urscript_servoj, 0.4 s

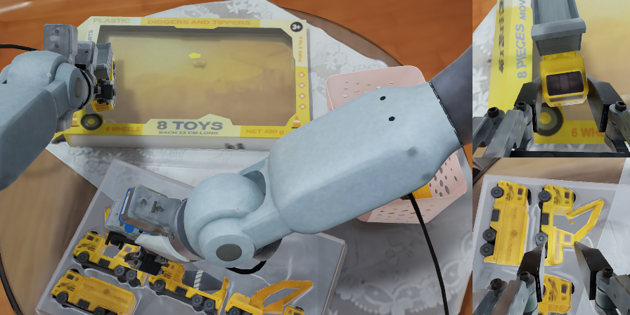R joints 38 74 -91 107 114 -24 30, 449 127 113, 35 42 -84, 85 -52 9, 29. L joints -35 -73 110 -55 -132 23 -5, 770 117 89, 54 -19 -82, -33 -94 0, 37. Camera 99 71 931, 48 -15 -86, -30 -95 0
servoj([0.6648, 1.2856, -1.5902, 1.8600, 1.9896, -0.4111, 0.5226]) # right
rq_move(182) # right
servoj([-0.6154, -1.2804, 1.9196, -0.9586, -2.3112, 0.3933, -0.0854]) # left
rq_move(162) # left

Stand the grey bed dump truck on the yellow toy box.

servoj([0.6412, 1.3204, -1.5553, 1.7997, 2.1026, -0.4239, 0.5436]) # right
rq_move(180) # right
servoj([-0.6110, -1.2840, 1.9185, -0.9494, -2.3110, 0.3936, -0.0839]) # left
rq_move(255) # left
